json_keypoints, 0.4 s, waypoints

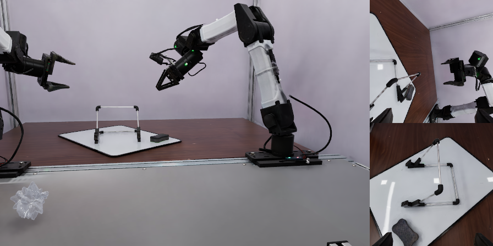R 348 -71 196, 0 76 -65, 100 -1 -1, 82. L 336 253 240, 46 -86 -22, -11 -30 95, 82. Camera -802 14 270, 97 -15 -18, -15 -99 0
{"right": {"points": [348.1, -162.0, 274.0, 296.9, -70.2, 196.7, 399.3, -71.3, 195.5]}, "left": {"points": [281.0, 356.5, 266.5, 330.5, 237.8, 288.6, 341.8, 268.6, 191.6]}}

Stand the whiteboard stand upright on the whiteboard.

{"right": {"points": [341.8, -173.3, 281.6, 288.9, -82.0, 204.7, 391.8, -81.4, 203.5]}, "left": {"points": [281.3, 355.9, 266.8, 330.7, 237.1, 289.0, 341.9, 268.2, 191.2]}}
